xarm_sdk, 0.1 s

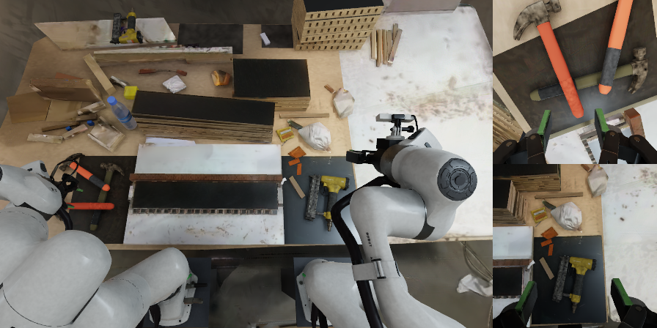R 352 -338 407, 50 1 -87, 1 -100 0, 90. L 277 621 161, 9 0 -100, 94 -33 8, 57. Camera 53 12 1137, 34 -1 -94, 0 -100 1
right.set_servo_cartesian([352.0, -338.2, 407.4, -179.8, -29.7, 0.4])
right.set_gripper_position(846)
left.set_servo_cartesian([276.9, 620.6, 161.2, 175.3, -1.5, 70.6])
left.set_gripper_position(536)

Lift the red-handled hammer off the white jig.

left.set_servo_cartesian([274.3, 688.1, 110.1, 178.7, 2.7, 84.8])
left.set_gripper_position(542)
